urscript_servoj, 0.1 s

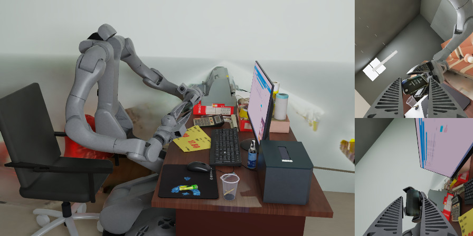R joints -104 -29 13 -99 83 -58 57, 403 -103 251, 42 84 34, 38 18 -91, 48. L joints 61 40 44 -83 -25 -53 -54, 403 -83 257, -8 -99 7, -72 0 -69, 66. Camera 548 -1760 810, -11 93 -34, 99 11 0
servoj([-1.8177, -0.4989, 0.2298, -1.7334, 1.4482, -1.0202, 0.9901]) # right
rq_move(154) # right
servoj([1.0569, 0.7038, 0.7757, -1.4434, -0.4353, -0.9290, -0.9342]) # left
rq_move(114) # left

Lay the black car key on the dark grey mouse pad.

rq_move(165) # right
rq_move(122) # left
